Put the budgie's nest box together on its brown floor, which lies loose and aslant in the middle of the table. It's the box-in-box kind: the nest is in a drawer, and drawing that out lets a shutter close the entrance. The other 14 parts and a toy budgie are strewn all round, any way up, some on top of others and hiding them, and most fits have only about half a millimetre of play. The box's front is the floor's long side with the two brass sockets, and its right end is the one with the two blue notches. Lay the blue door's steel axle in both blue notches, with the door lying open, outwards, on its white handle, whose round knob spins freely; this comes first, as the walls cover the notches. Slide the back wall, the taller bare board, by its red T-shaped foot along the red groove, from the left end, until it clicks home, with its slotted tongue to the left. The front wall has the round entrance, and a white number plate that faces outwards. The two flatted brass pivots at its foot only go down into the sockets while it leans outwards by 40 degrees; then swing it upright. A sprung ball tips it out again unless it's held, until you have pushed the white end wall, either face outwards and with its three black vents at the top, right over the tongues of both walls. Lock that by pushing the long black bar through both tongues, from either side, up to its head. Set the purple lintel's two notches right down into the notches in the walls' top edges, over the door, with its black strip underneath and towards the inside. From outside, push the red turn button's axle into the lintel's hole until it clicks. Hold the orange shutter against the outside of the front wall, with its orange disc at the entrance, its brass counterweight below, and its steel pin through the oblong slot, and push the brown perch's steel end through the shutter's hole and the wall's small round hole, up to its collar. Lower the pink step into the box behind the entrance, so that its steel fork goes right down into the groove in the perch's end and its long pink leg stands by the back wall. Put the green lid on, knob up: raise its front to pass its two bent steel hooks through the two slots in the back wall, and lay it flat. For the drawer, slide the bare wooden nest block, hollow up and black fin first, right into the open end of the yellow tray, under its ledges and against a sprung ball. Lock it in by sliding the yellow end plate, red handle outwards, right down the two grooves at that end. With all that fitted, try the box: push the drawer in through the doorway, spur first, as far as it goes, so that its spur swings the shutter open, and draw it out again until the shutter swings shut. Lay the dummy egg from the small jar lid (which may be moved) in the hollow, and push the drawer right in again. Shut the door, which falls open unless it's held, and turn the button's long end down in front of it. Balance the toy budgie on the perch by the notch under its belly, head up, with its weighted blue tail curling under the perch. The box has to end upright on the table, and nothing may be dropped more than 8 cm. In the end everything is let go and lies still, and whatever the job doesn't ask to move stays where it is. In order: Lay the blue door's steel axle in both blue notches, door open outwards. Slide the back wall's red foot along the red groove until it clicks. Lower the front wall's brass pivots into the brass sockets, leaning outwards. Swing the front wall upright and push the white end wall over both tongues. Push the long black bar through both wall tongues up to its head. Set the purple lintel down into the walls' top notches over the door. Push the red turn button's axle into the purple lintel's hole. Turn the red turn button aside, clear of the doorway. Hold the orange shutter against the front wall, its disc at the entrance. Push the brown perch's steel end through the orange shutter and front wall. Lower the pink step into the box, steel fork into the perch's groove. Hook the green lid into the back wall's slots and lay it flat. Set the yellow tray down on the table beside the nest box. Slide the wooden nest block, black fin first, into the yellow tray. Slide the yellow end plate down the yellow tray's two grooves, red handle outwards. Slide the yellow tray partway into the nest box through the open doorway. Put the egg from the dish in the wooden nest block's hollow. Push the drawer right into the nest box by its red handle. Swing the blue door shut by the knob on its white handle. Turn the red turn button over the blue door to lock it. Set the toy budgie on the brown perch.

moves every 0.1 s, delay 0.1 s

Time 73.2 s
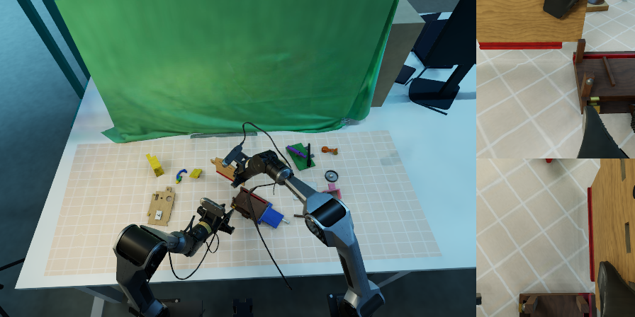C556 R496739389458586529555499583006 L489745359548547574584499446032

R502502499 L503508509
R501501500 L502507508
R501500501 L501505506
R501501500 L499503504
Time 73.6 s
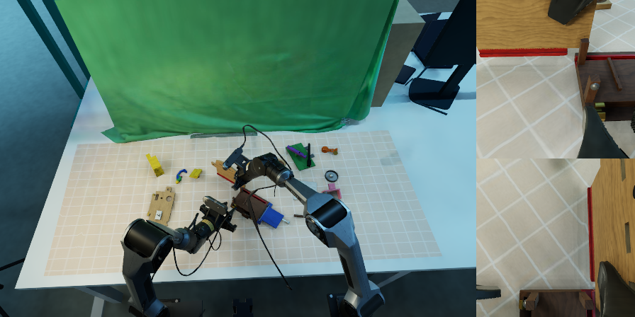C556 R496740387459586529555498583006 L490747362549547574584499445032

R501502499502500500495 L498502502
R501502498 L498501502
L498501502
L497501502
